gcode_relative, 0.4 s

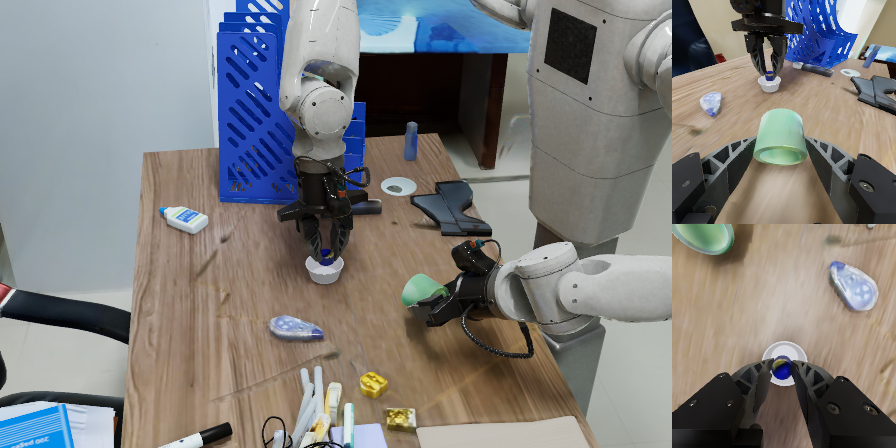R 356 -171 48, 0 13 -99, 100 -8 -1, 25. L 276 9 45, 19 -80 -56, -97 -24 1, 56. Camera 886 844 862, -40 -73 -55, -88 47 0

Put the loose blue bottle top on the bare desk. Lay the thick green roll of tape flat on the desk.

T1 G91 G1 X0.3 Y-0.4 Z15.6 A0.0 B-0.2 C0.0 S17.2
T2 G91 G1 X0.9 Y-0.1 Z13.6 A0.0 B0.0 C0.0 S47.9
